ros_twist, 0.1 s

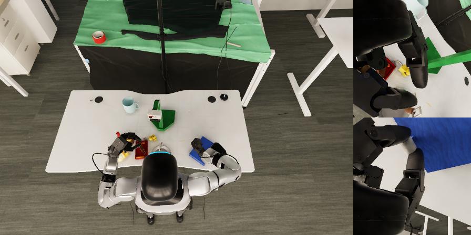R 237 -261 50, 6 8 -99, 76 -65 -1, 17, tips 4 71 129, 2 96 125, -44 44 62. L 254 125 200, 0 -91 -42, -100 0 0, 13, tips 18 -72 127, 17 -87 130, -33 -36 59. Camera -162 -46 1157, 50 -2 -86, -5 -100 0

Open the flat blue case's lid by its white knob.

right_twist: {linear: {x: 0.022, y: -0.057, z: -0.002}, angular: {x: -0.03, y: 0.02, z: 0.66}}
right_gripper: {position: 0.000}
right_thumb: {thumb_x: 0.000, thumb_y: 0.000, thumb_z: 0.000}
right_index: {index_x: 0.000, index_y: 0.000, index_z: 0.000}
right_middle: {middle_x: 0.000, middle_y: 0.000, middle_z: 0.000}
left_twist: {linear: {x: 0.000, y: 0.000, z: 0.000}, angular: {x: 0.00, y: 0.00, z: 0.00}}
left_gripper: {position: 0.019}
left_thumb: {thumb_x: 0.000, thumb_y: 0.000, thumb_z: 0.000}
left_index: {index_x: 0.000, index_y: 0.000, index_z: 0.000}
left_middle: {middle_x: 0.000, middle_y: 0.000, middle_z: 0.000}
